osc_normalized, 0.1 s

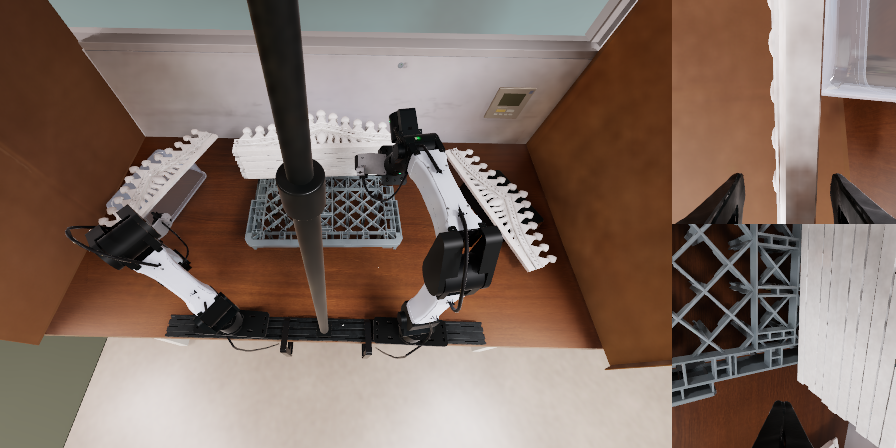R 398 -159 241, 49 16 -86, 86 8 50, 0. L 242 603 113, 52 85 -12, -4 -12 -99, 42. Camera -145 -47 863, 50 2 -86, 5 -100 0

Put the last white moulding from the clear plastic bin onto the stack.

[0.000, 0.000, 0.000, 0.000, 0.000, 0.000, 1.00, 0.000, -0.002, 0.000, 0.004, -0.004, -0.004, 0.83]
